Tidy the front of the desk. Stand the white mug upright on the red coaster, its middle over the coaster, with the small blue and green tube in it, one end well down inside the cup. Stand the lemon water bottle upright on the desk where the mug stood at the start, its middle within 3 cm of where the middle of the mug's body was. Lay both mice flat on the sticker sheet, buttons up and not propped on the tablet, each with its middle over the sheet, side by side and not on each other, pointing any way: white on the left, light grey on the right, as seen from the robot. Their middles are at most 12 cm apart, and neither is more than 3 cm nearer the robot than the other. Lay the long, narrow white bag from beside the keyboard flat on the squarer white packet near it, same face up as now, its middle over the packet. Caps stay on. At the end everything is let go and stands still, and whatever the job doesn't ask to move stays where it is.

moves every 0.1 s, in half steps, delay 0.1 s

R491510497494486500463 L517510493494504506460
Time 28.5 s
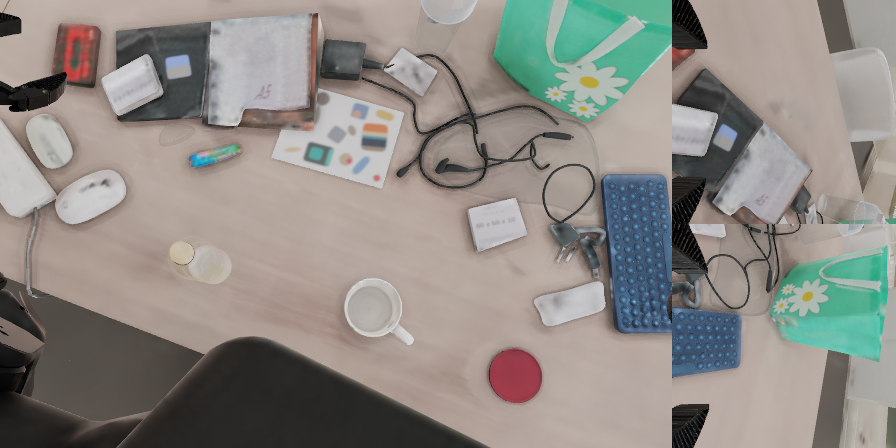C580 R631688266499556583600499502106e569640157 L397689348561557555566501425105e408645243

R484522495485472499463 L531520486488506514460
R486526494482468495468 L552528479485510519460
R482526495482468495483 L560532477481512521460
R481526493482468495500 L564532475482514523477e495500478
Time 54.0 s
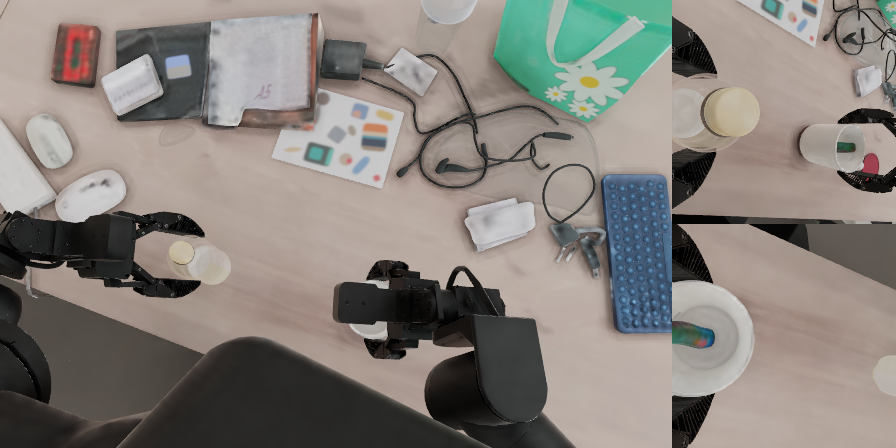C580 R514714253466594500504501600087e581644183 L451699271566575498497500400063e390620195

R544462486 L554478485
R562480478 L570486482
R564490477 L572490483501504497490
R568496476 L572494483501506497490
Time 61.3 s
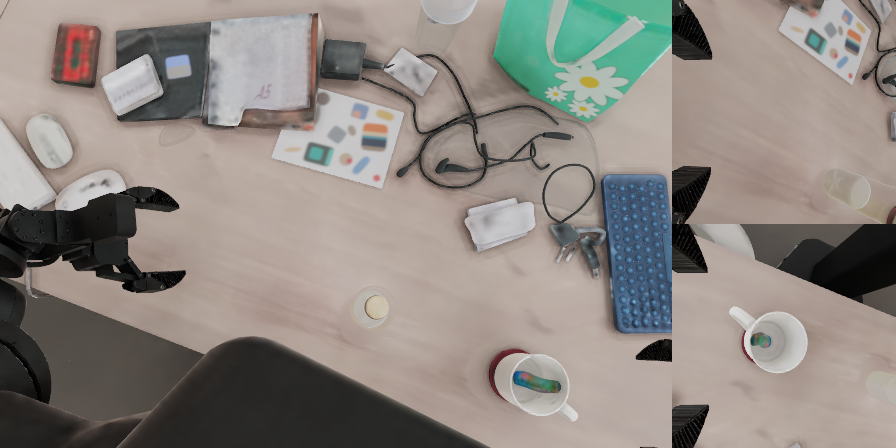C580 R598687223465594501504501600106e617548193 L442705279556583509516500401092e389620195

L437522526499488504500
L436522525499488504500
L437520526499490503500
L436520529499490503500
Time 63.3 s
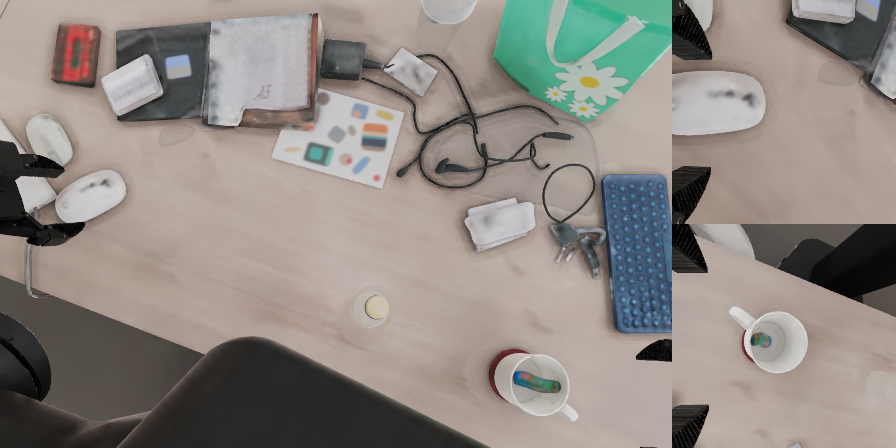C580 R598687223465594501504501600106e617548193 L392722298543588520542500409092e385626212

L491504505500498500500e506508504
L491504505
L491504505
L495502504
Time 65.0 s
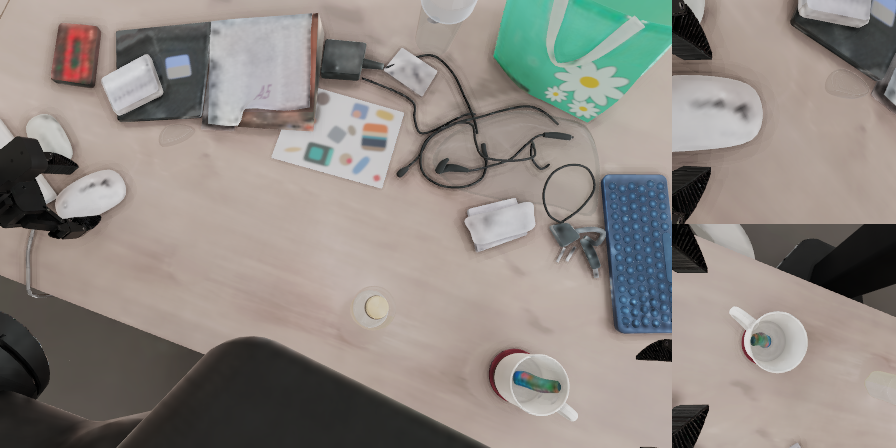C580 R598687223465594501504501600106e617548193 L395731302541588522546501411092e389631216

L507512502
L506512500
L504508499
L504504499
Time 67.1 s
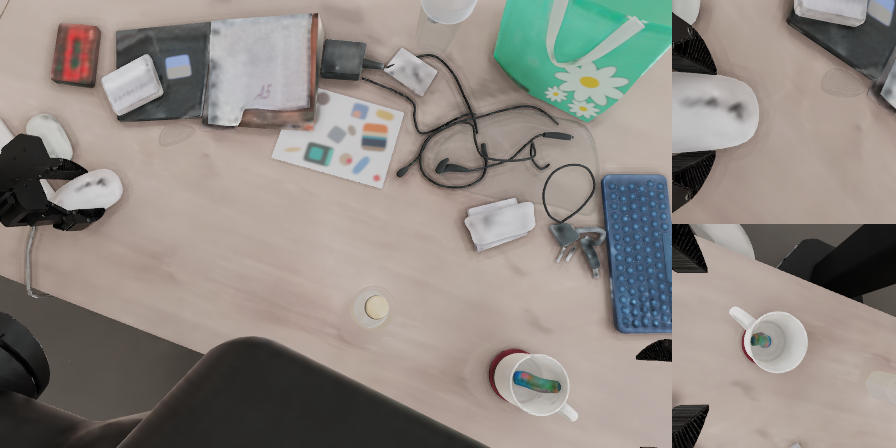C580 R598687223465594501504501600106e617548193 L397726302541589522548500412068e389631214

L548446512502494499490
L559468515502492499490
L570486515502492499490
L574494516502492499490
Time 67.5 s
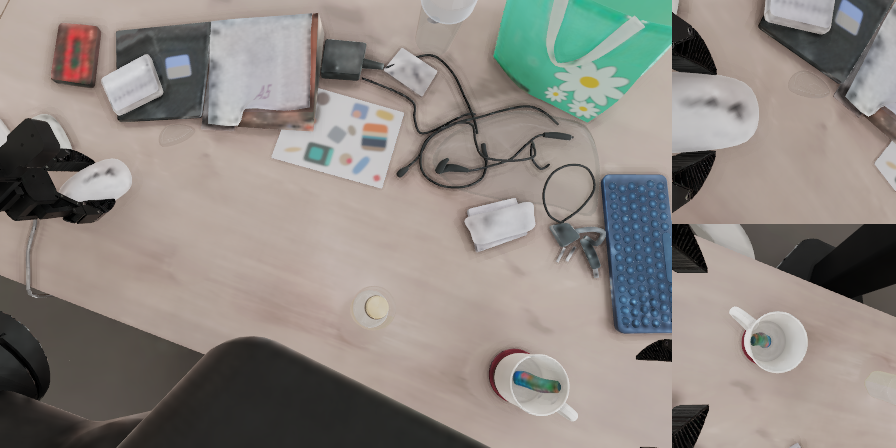C580 R598687223465594501504501600106e617548193 L406719304539589524553500415068e391631210

L577496517501492497490
L576496515501492497490
L575496518502492499490
L577498517502492499490
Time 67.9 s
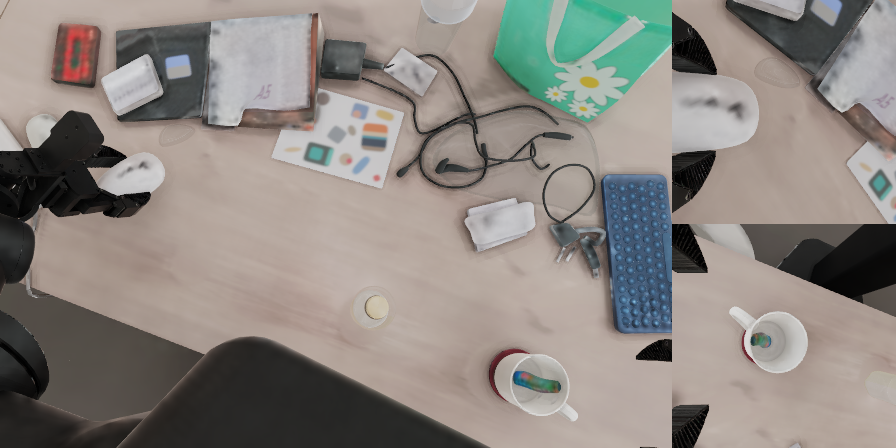C580 R598687223465594501504501600106e617548193 L420719306537589527559500419068e397635209

L577498517501492497490
L576496515501492497490
L575496518502492499490
L577496517501492497490
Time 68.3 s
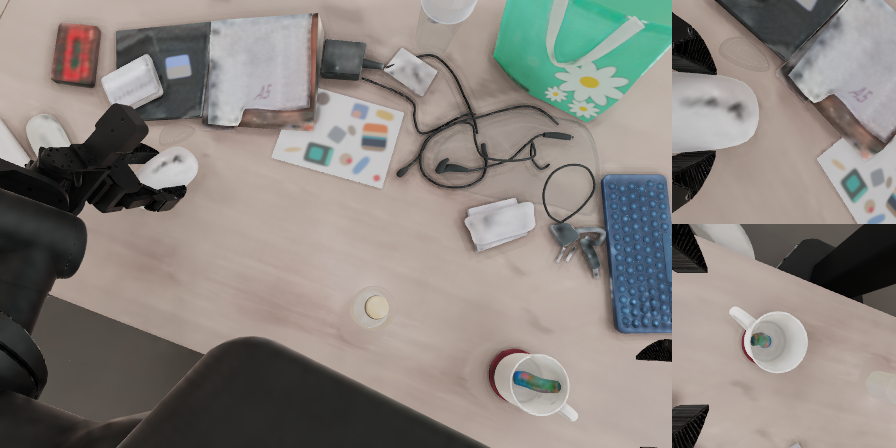C580 R598687223465594501504501600106e617548193 L435720309534589530565500424068e404641211

L577496517501492497490
L575496518502492499490
L577496517503492497490
L579496517503492497490
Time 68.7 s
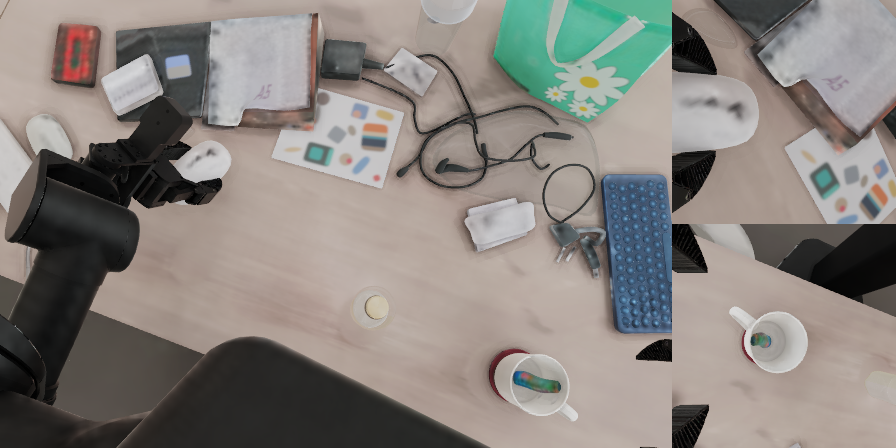C580 R598687223465594501504501600106e617548193 L447720311533589532570500428068e411645214

L576496515502492499490e529518531
L577494517502492499490e528516535
L573494519502494499490
L577496517501492497490
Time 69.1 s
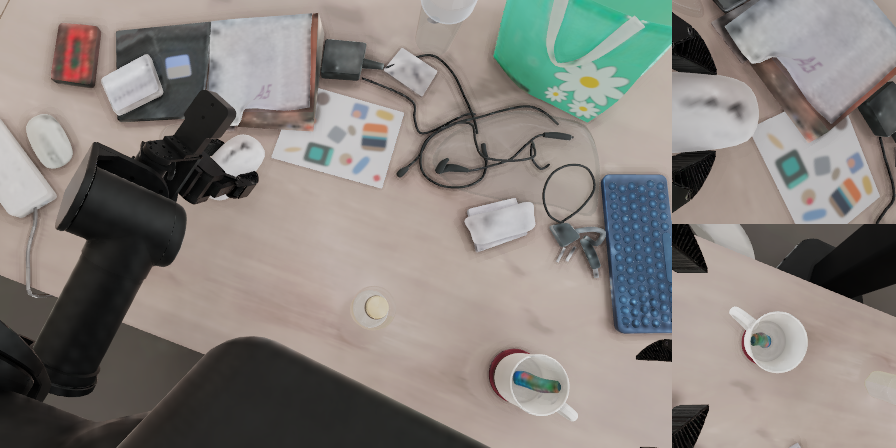C580 R598687223465594501504501600106e617548193 L461720314530589535575501433068e419649219

L574498516499492498490
L574496516499492498490
L575496518502490499490
L576496515502492499490e550508524
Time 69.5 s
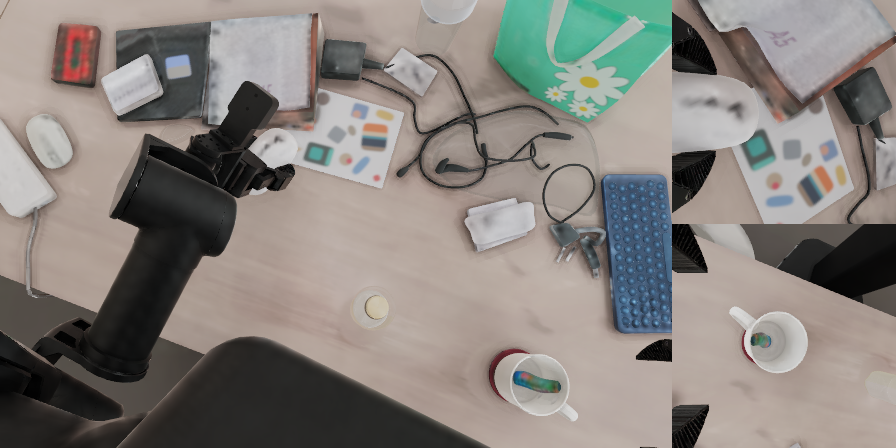C580 R598687223465594501504501600106e617548193 L477720317527589537580501440068e432652224

L576500514501492497490e544504526
L569502518502492499490
L545502509
L532514509500498500490
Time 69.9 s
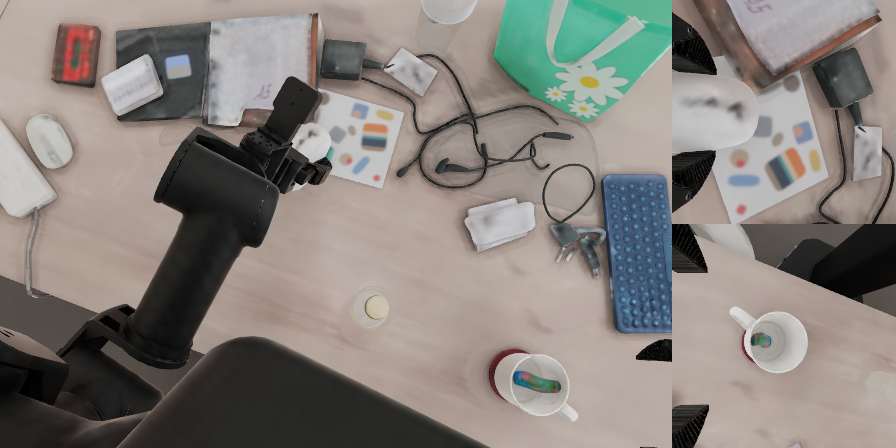C580 R598687223465594501504501600106e617548193 L489721319526589539583500444068e440653227

L528526510500496500490
L530526509502496499490
L517512507
L509514503
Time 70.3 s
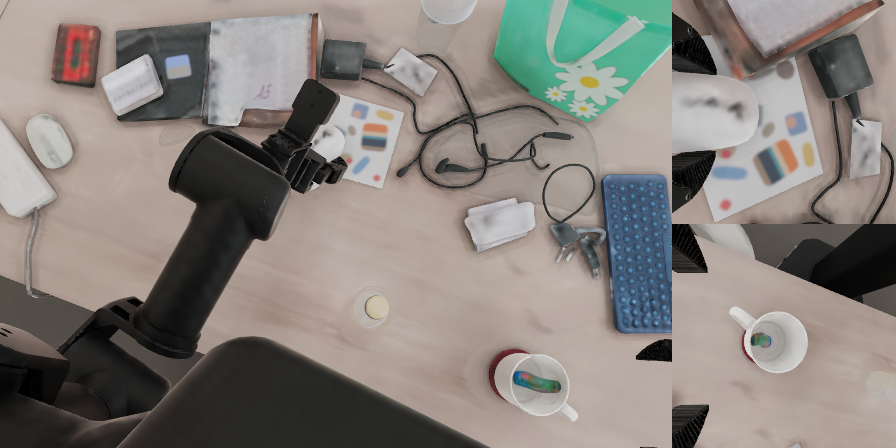C580 R598687223465594501504501600106e617548193 L494725320525589539584500447068e442653230

L506516506e484500516
L505518503e478500517
L498514507
L502512506
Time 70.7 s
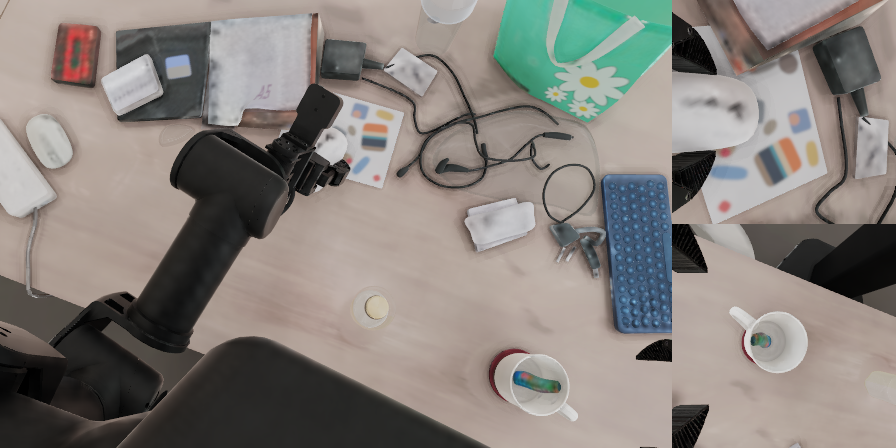C580 R598687223465594501504501600106e617548193 L495729320525589539585500447068e439653232

L503510503
L504510505e481500519
L504510505e476498522
L496508508
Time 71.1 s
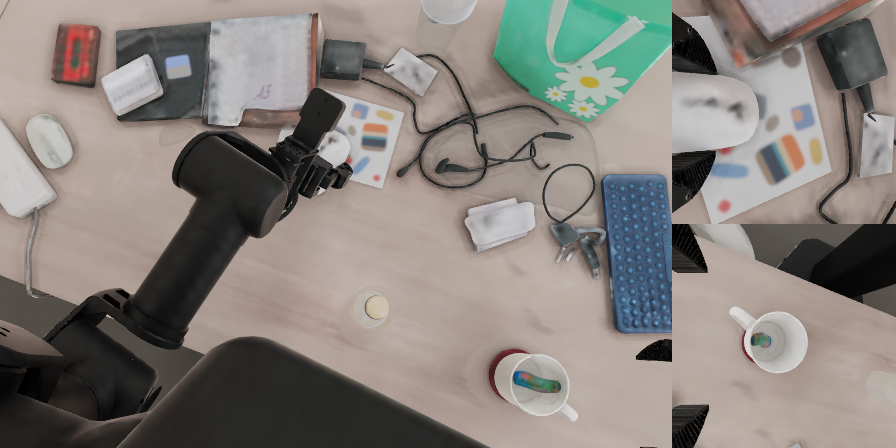C580 R598687223465594501504501600106e617548193 L496732320525589539585500447068e438653233

L501502504
hold
hold
hold
L501500502500500500514
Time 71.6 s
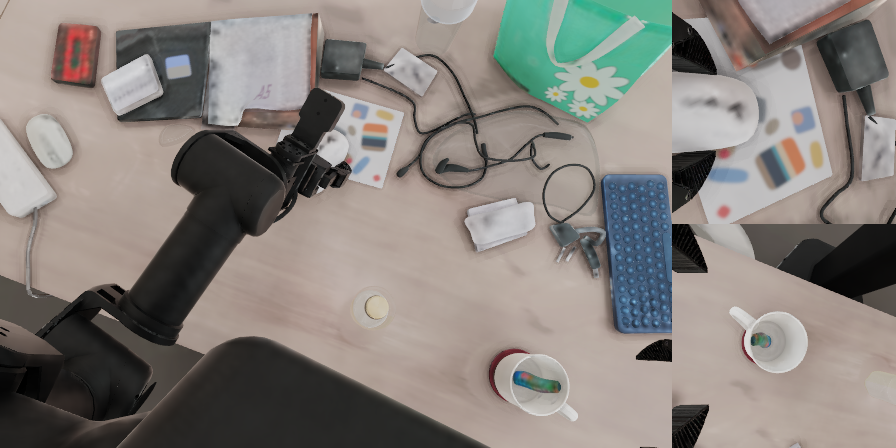C580 R598687223465594501504501600106e617548193 L496732320525588540585500447068e436653234

L499500503500500500514
L499500503500500500513
L501498502500500500506
hold
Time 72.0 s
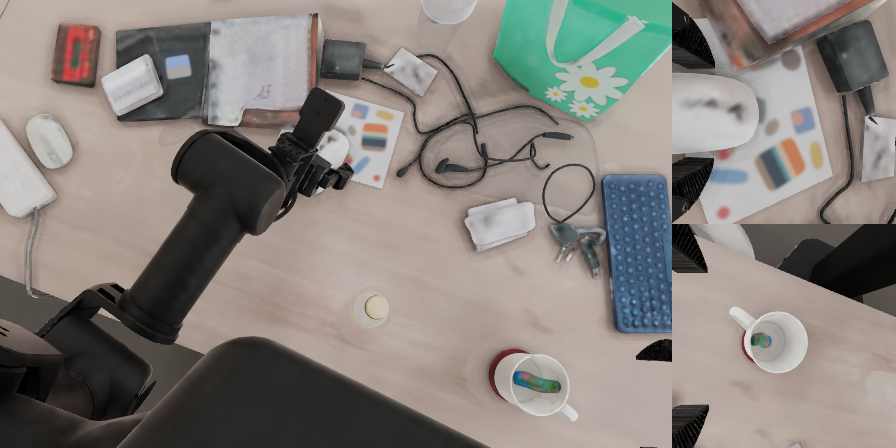C580 R598687223465594501504501600106e617548193 L496732320525588540584500447080e436653235

hold
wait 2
L496482493
L491466484
L474450479500496500500
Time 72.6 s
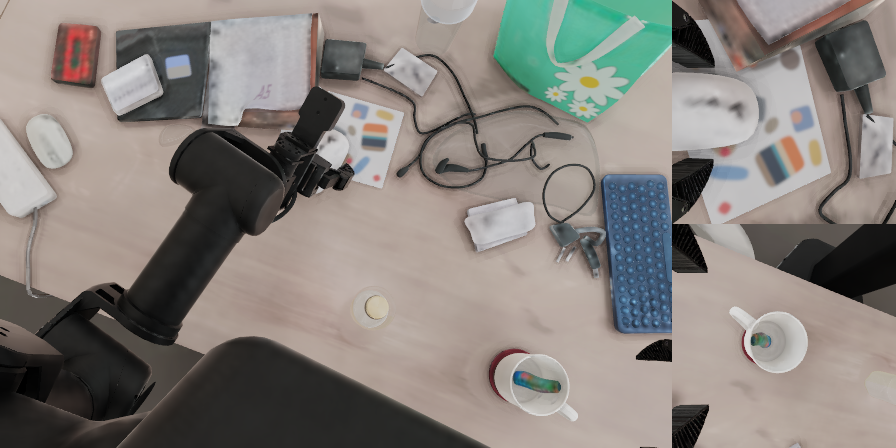C580 R598687223465594501504501600106e617548193 L496730319525588539584500446081e436653234

L460442475500494500500e467498475
L447456485502488499500e464496474
L432474497501482502500
L426492498499480503500
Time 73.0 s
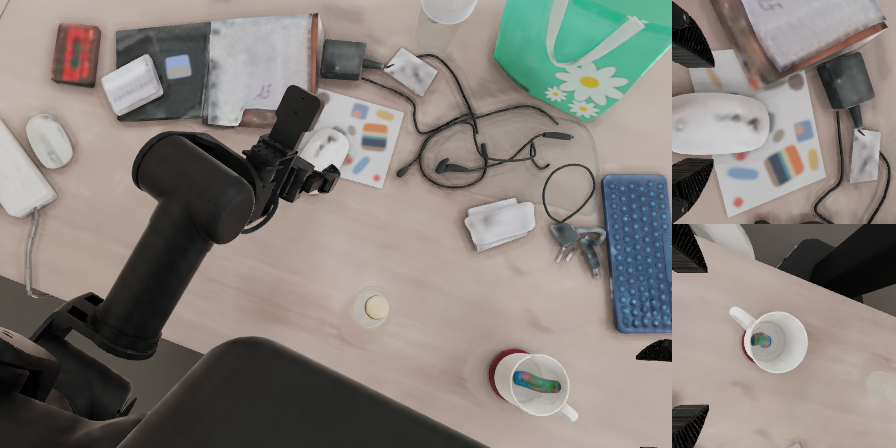C580 R598687223465594501504501600106e617548193 L487720316523588541588500452081e431653229

L430498504500478500500
L425502503500478500500e473494475
L427500502500478500500e469492481
L420502507501478502500
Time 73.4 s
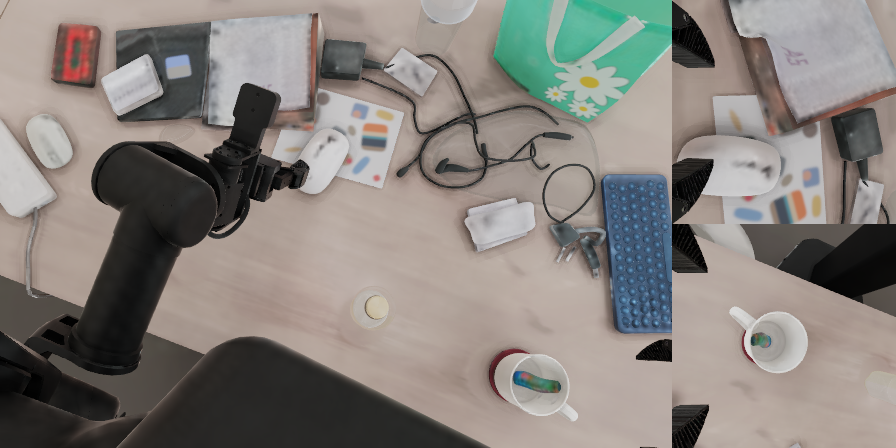C580 R598687223465594501504501600106e617548193 L474719316517588544594500465081e428652223

L424502505500478500500
L425500503500478500500
L426500505500478500500
L428500504500478500500e477492488
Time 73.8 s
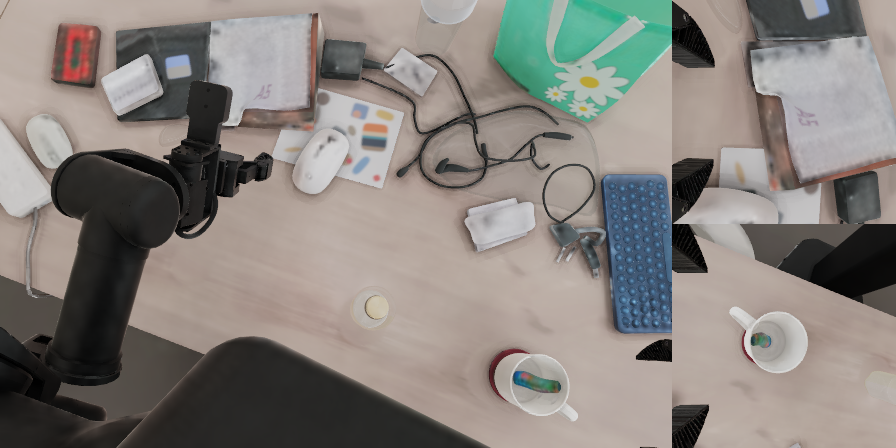C580 R598687223465594501504501600106e617548193 L459719318510588546598500480081e426651219

L428500504500478500500e472492492
L419504503499478503500
L422502504499478503500
L425502503500478500500
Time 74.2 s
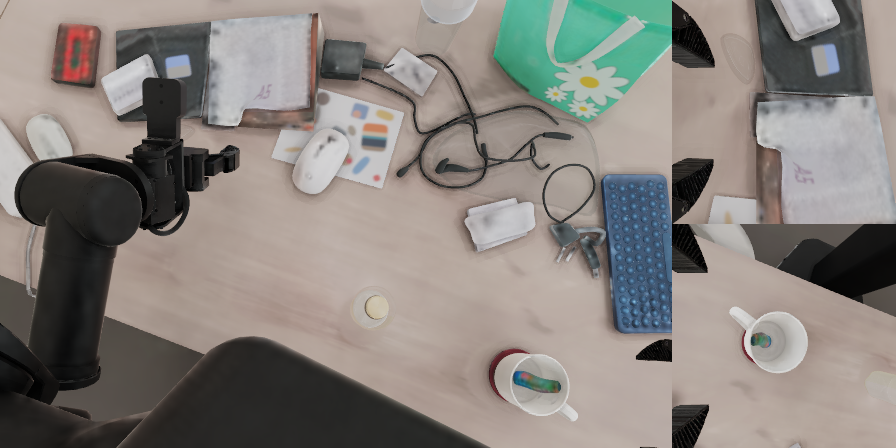C580 R598687223465594501504501600106e617548193 L444719319502588547600500495081e423650217

L427502500500478500500e477492493
L427502500500476500500e472492496
L419502503499478503500
L423502503499478503500
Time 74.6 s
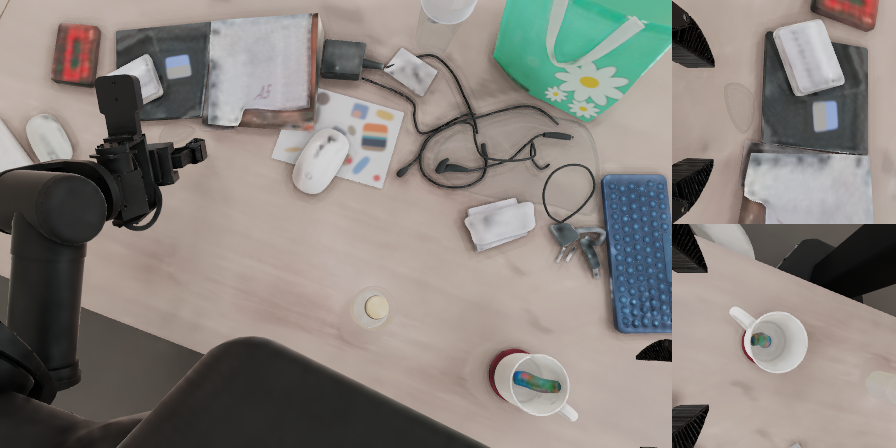C580 R598687223465594501504501600106e617548193 L428718320495588547599499513081e420649216

L426500505501478502500
L430502504500478500500e475492502
L426500505500478500500e466490505
L418502501499478503500
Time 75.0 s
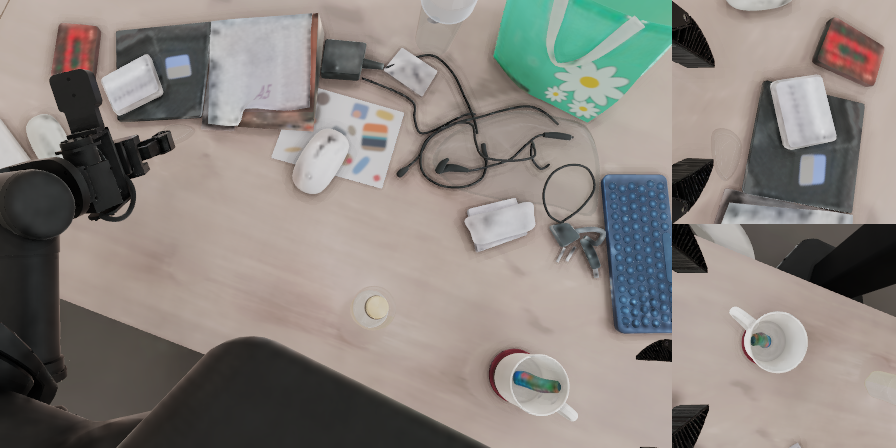C580 R598687223465594501504501600106e617548193 L414718321487588545596499528081e418649217

L425502501498478501500
L428500504500478500500
L428500504500478500500e475492508
L428502504500480500500e465488509
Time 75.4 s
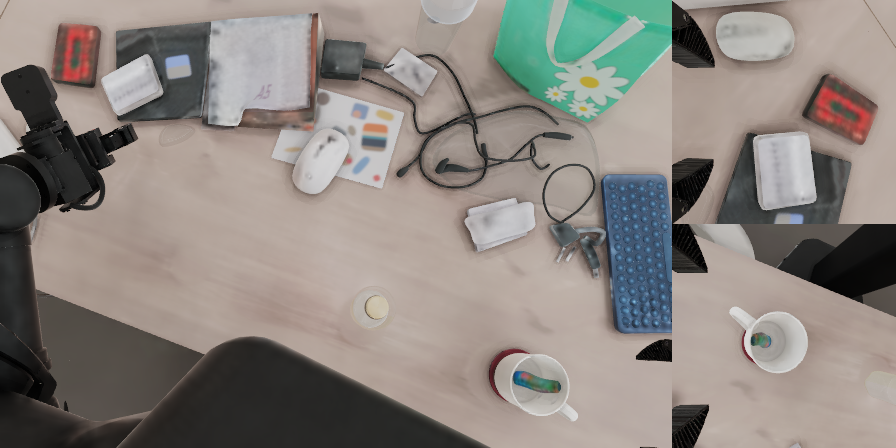C580 R598687223465594501504501600106e617548193 L401718322481588543591499541081e416648218

L421504502499482503500
L431508501500486500500
L444508503500490500500
L452508501501492502500
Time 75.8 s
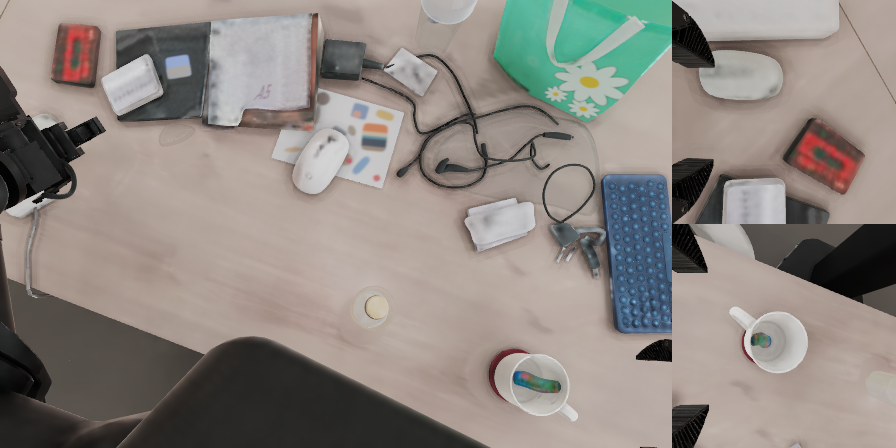C580 R598687223465594501504501600106e617548193 L388719322477588540586499551081e411646221

L473504502e473488500
L477504501e469486502
L476510497
L479510498
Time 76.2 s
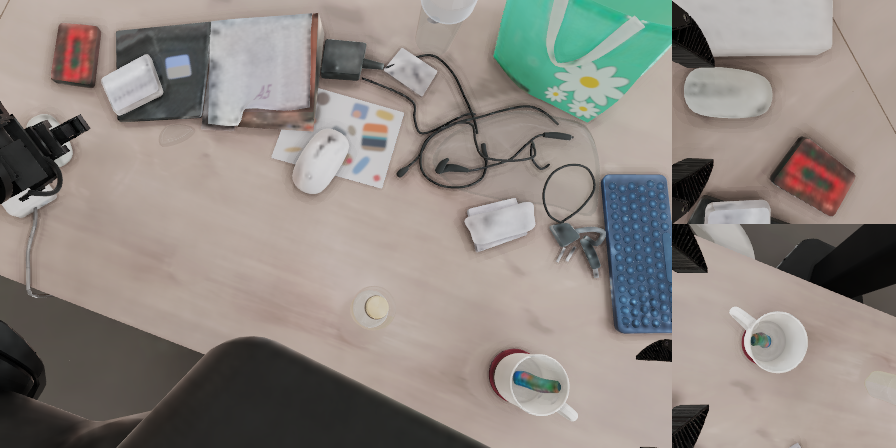C580 R598687223465594501504501600106e617548193 L382720323475588541585499553081e407645221

L481506500
L483506499
L483504499
L482504497
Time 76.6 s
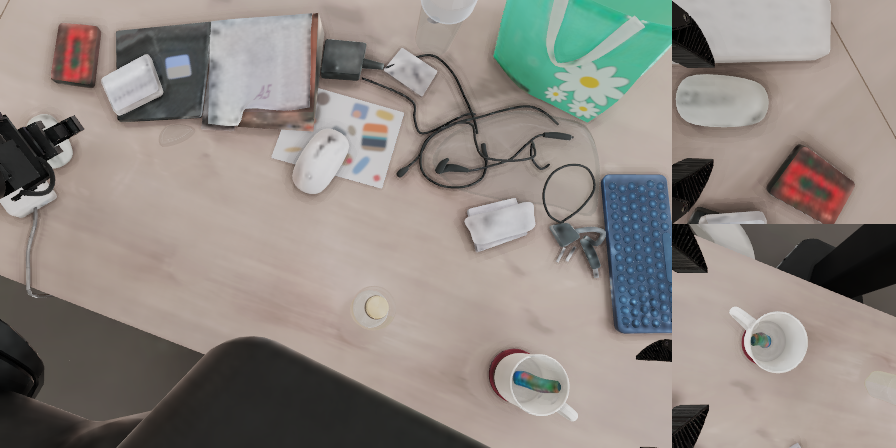C580 R598687223465594501504501600106e617548193 L379722323476588540585499553081e405644222

L483504499e482490502
L485504499e484490501
L492504496
L499502496
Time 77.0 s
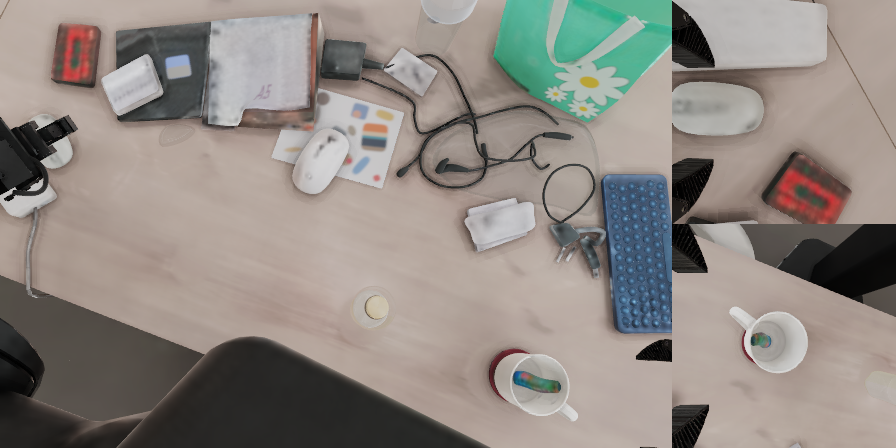C580 R598687223465594501504501600106e617548193 L377722324475588540585499553081e402643223

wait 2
L500512506498504501500
L503524516498508501500
L507528521500508500500
L509528520500506500500
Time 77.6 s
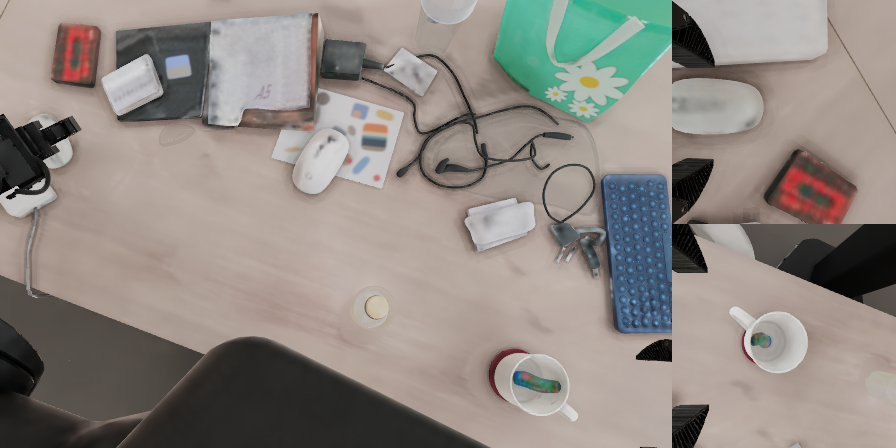C580 R598687223465594501504501600106e617548193 L377726326477588541587500550081e401642225

L507522515498506501500
L507516515
L504512513
L506512511
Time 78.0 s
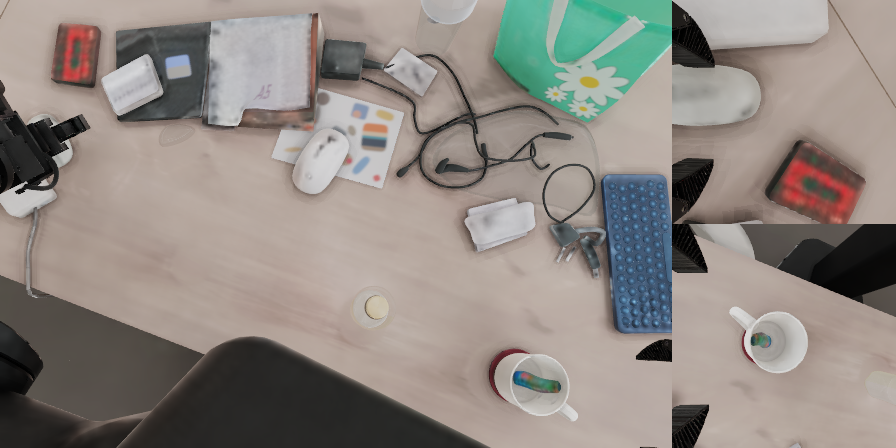C580 R598687223465594501504501600106e617548193 L378729328477589541588501547081e401642228

L502506508
L504506507
L503508510
L505510509
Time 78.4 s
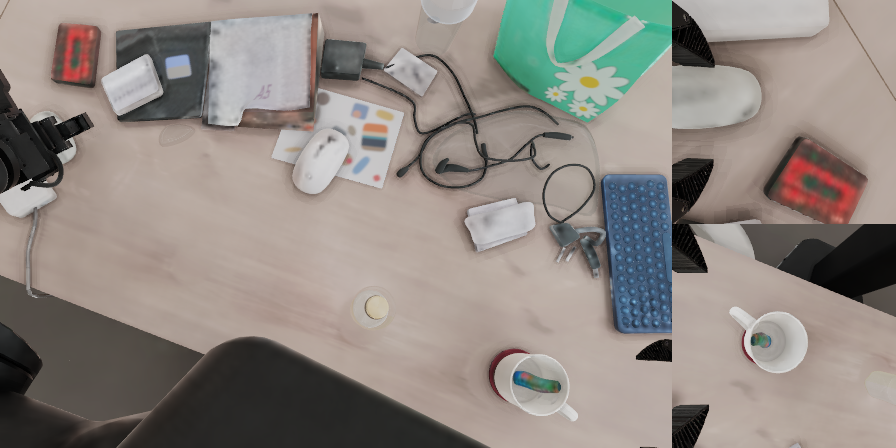C580 R598687223465594501504501600106e617548193 L379732330477589541588501547081e402643230

L503508510
L502504508
L502502506
hold
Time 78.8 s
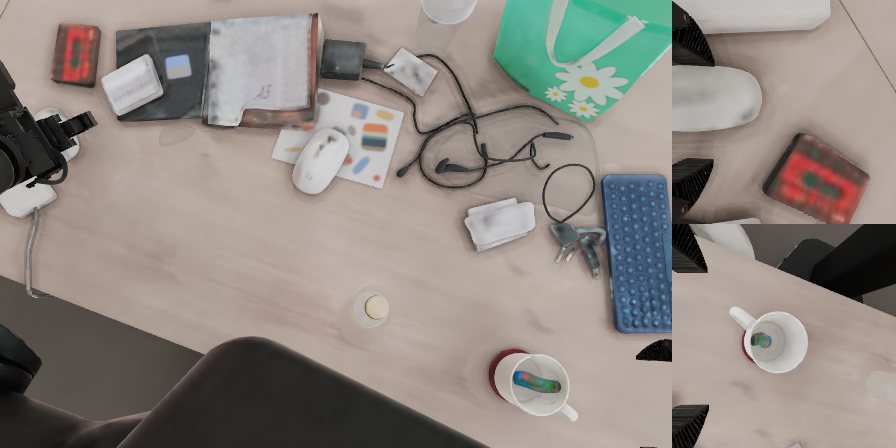C580 R598687223465594501504501600106e617548193 L379733331478589541588501547081e402643231

hold
hold
hold
L500498500500500500460
L500498500500500500460
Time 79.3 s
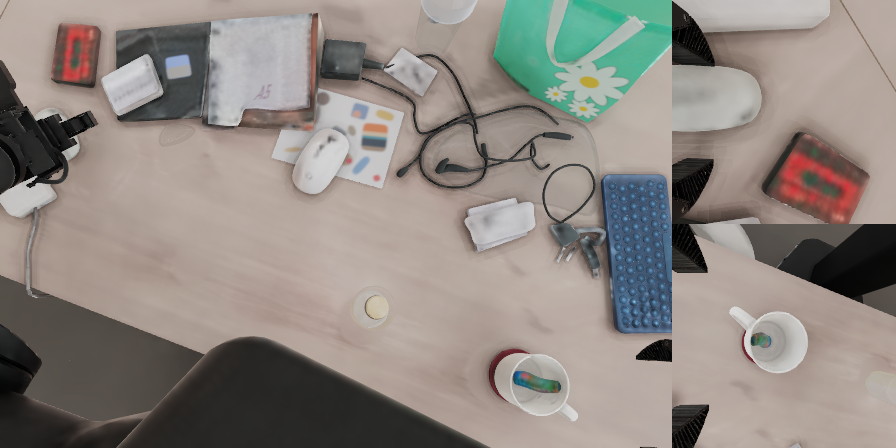C580 R598687223465594501504501600106e617548193 L379733331478589541588501547078e402643232

L500500500500500500460
L499500498500500500460
L499500498500500500460
L500500500500500500460
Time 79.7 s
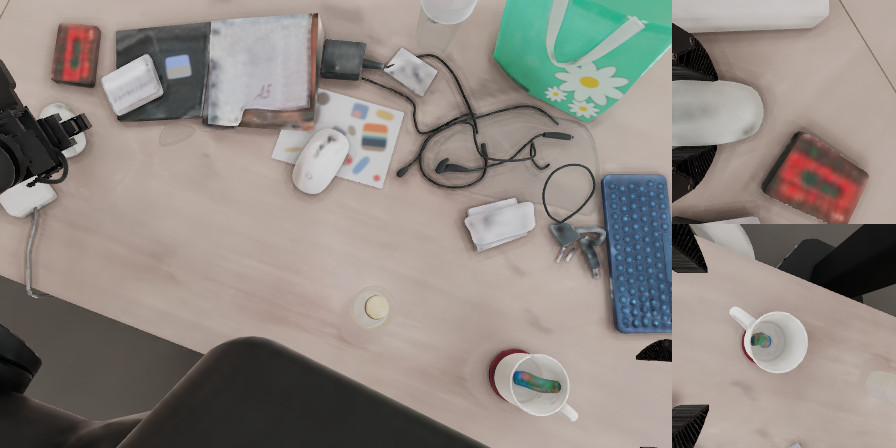C580 R598687223465594501504501600106e617548193 L379733331478589541588501547055e402643232

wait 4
L500480500
L500462500
L513440500502502499490
L526430496500506500490
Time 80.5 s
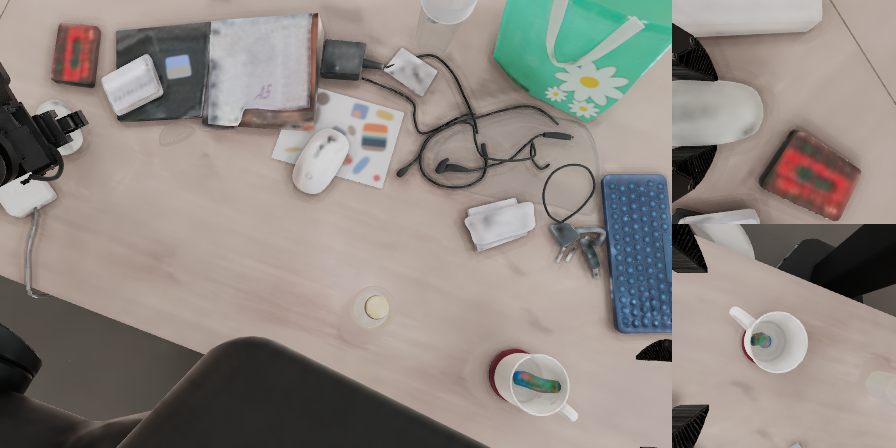C580 R598687223465594501504501600106e617548193 L381726331478589541588500547055e402643230

L545448496501510502490
L557470494503512501490
L572492488499516498490
L572500488500516500490
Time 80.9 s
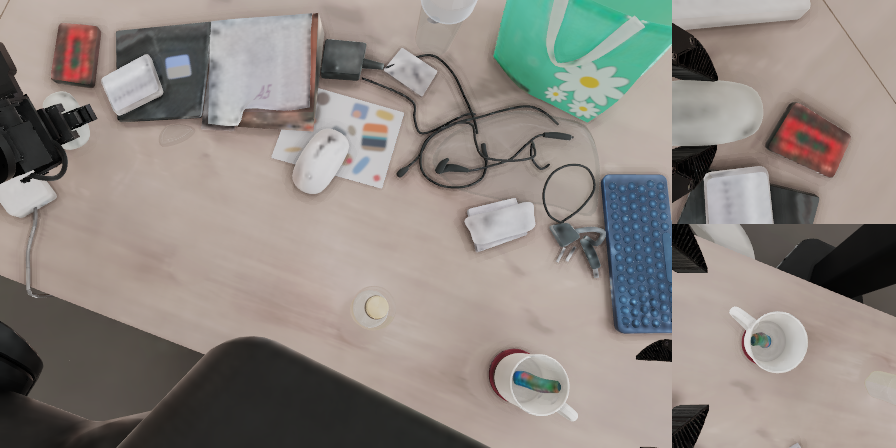C580 R598687223465594501504501600106e617548193 L390718330481588543592500540055e402643227

L572502488500516500490
L574504487500516500490
L570502488500514500490
L572502488500514500490
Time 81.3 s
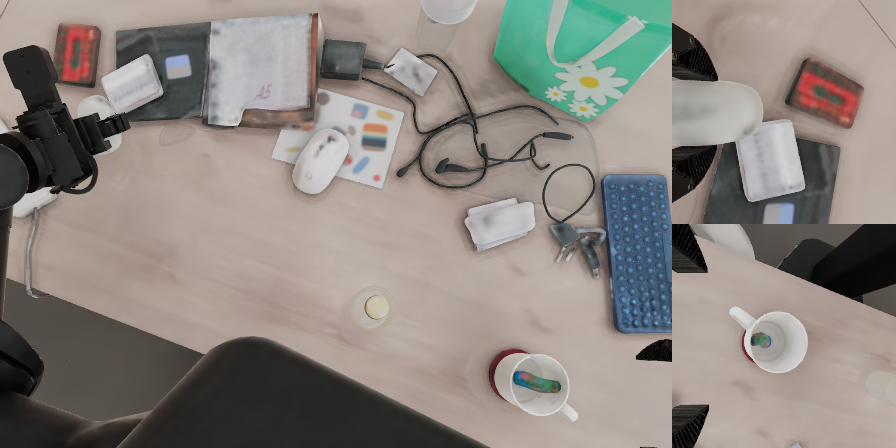C580 R598687223465594501504501600106e617548193 L406718328486588545596500529055e405644224

L572502489498516501490
L574502489498516501490
L573500491500516500490
L574500489499516498490
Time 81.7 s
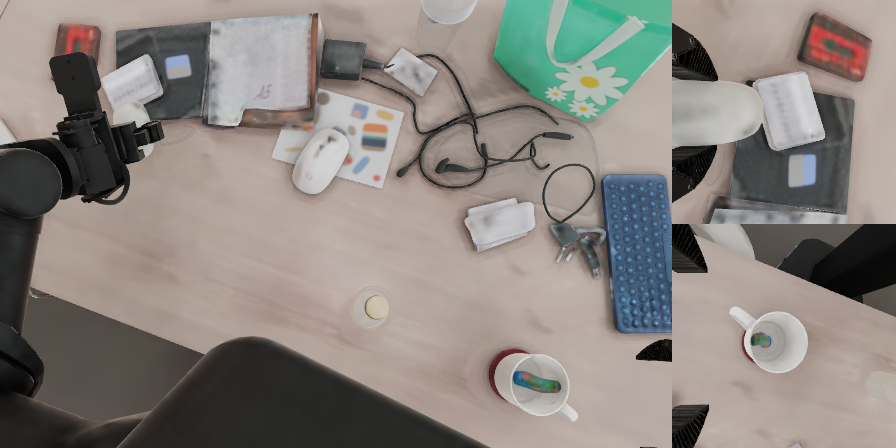C580 R598687223465594501504501600106e617548193 L420718326491588546598501518055e407645223

L572500489499516498490
L573500491502516499490
L573500491502516499490
L576500488500514500490
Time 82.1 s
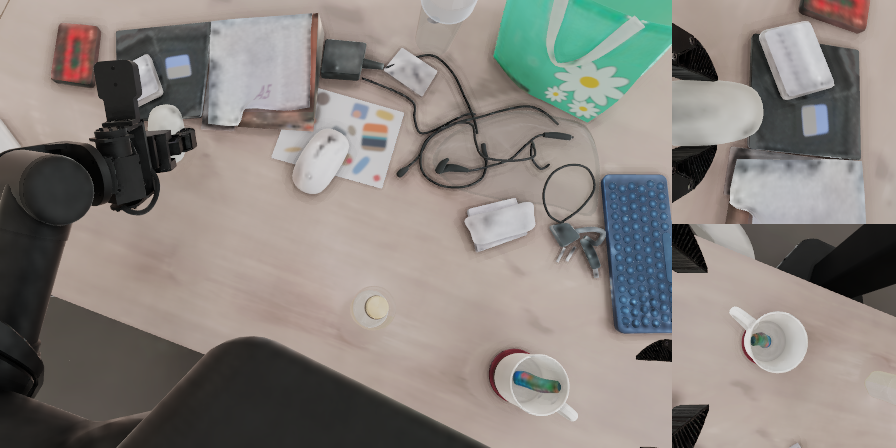C580 R598687223465594501504501600106e617548193 L432719324496588547600501508055e408646223

L575500491500514500490
L577500492499516498490e502502514
L573500491500516500490e501502516
L569500493500516500490
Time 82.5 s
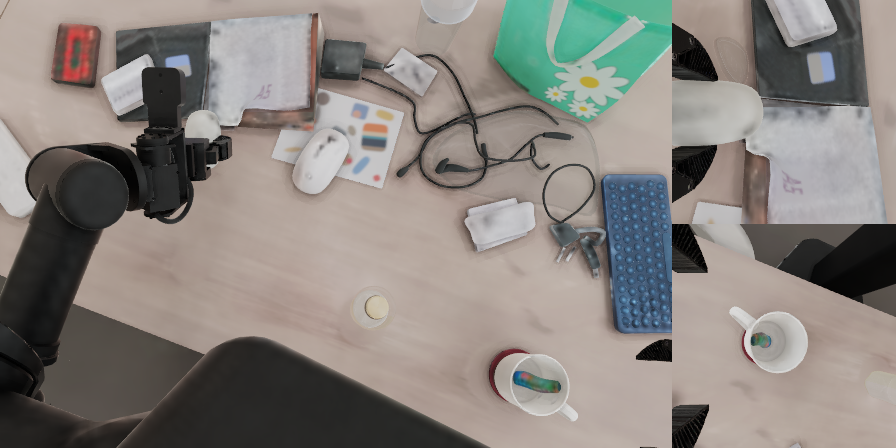C580 R598687223465594501504501600106e617548193 L447719322501589546600500497055e411647225

L573498491500516500490
L573498491502516499490
L577498490501516497490
L574500489499516498490
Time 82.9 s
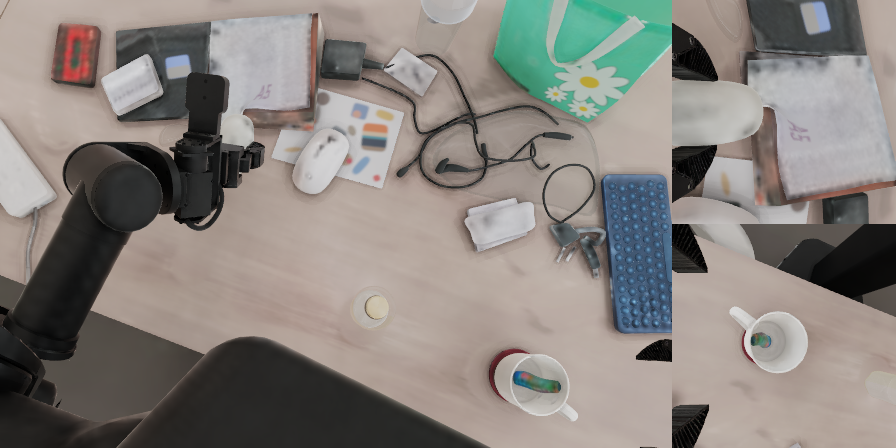C580 R598687223465594501504501600106e617548193 L461719320506588546599501486055e413648228

L575500491500516500490
L573500491500516500490
L575498491500516500490
L573500491500514500490
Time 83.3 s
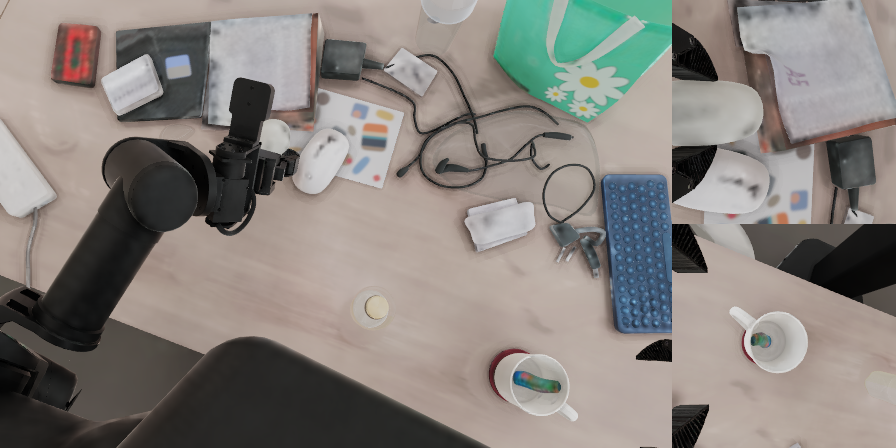C580 R598687223465594501504501600106e617548193 L475719318511589545597500475055e417650232

L574500489500514500490e516504531
L572500489500516500490e513502534
L571500492500516500490
L571498492500516500490
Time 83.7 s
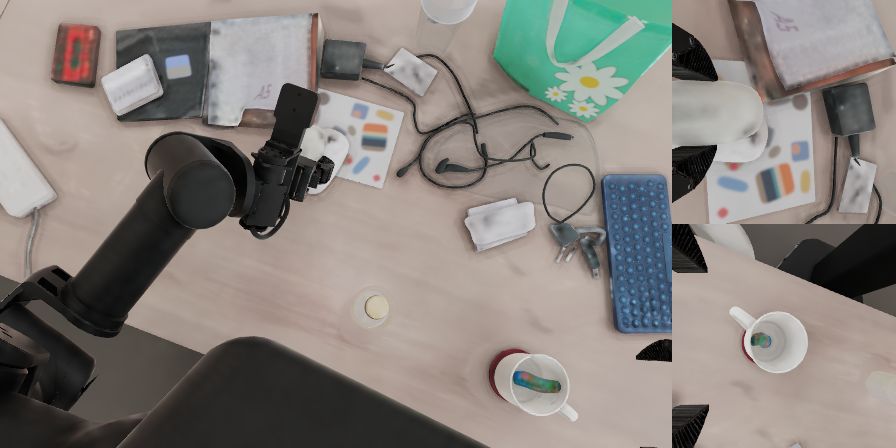C580 R598687223465594501504501600106e617548193 L490719316516589544594501465055e422651237

L574498489500516500490
L575498491502516499490
L574502489501516497490e526498536
L572506489499516498490e525498538
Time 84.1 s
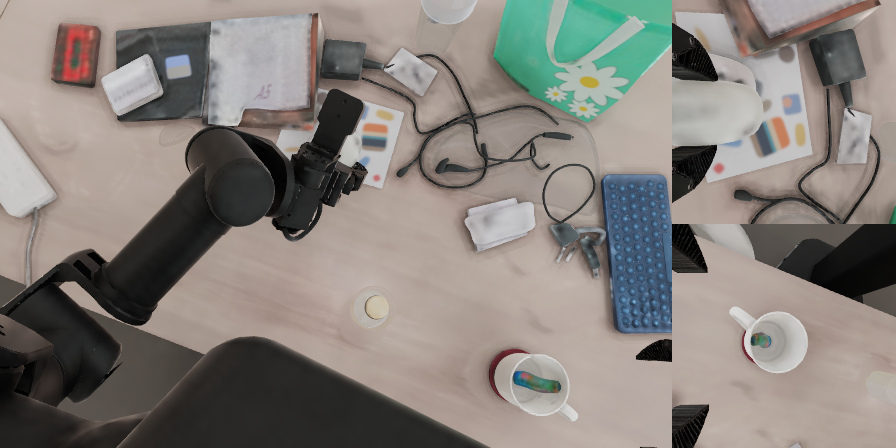C580 R598687223465594501504501600106e617548193 L504719314521588542589500455055e428652242

L541504495501510502490
L533514498500506500490
L532528496500506500490
L534528493500506500490e508496525
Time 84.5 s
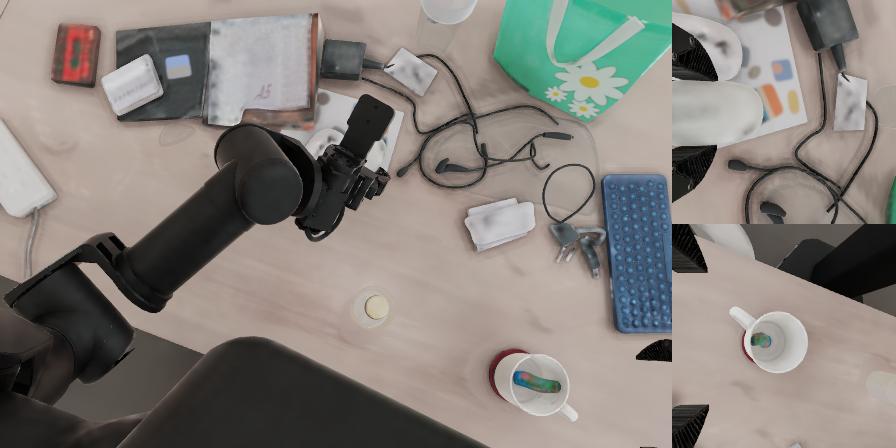C580 R598687223465594501504501600106e617548193 L513722313523588540586501449055e432651247

L522514495e499494523
L504516501
L503520501
L501522497
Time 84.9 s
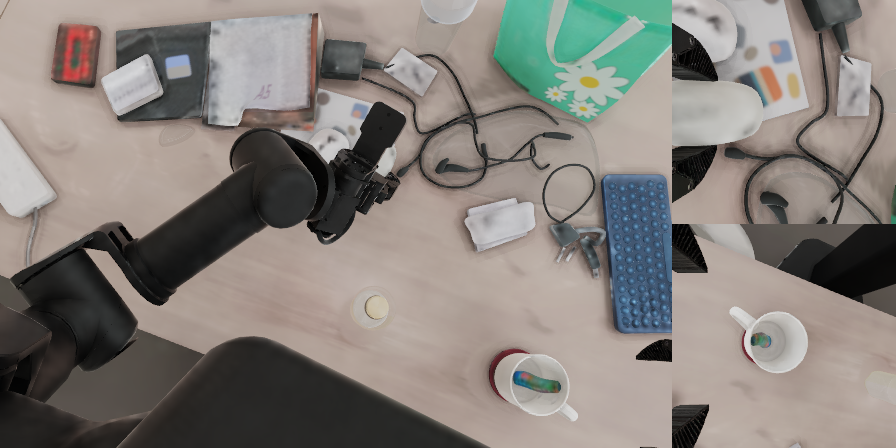C580 R598687223465594501504501600106e617548193 L516726313524588540585500447055e433651251

L504516499500502500490
L504512499e494496514
L503512501e493494517
L499512503
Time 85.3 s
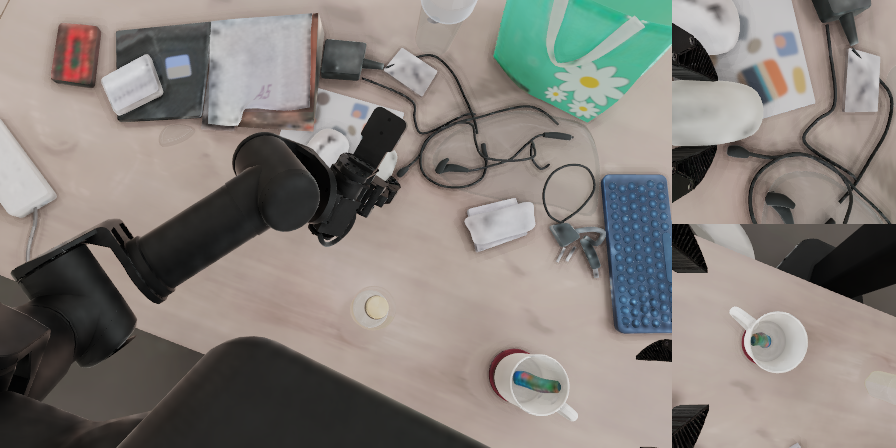C580 R598687223465594501504501600106e617548193 L517730312525589539585500447055e433650252

L502512499
L502510499
L504504499
L504500499
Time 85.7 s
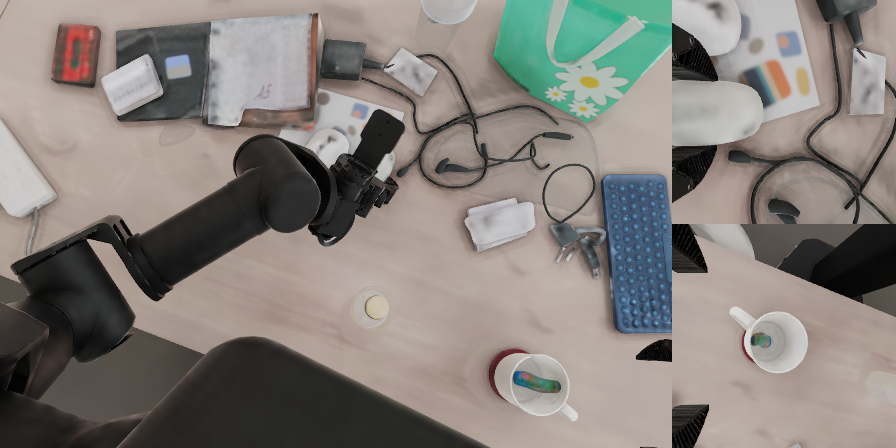C580 R598687223465594501504501600106e617548193 L516732312524589539585501447055e432650253

L504498501
L504498501
L504498499
L504500499
L504500499
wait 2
L500500500500502500514
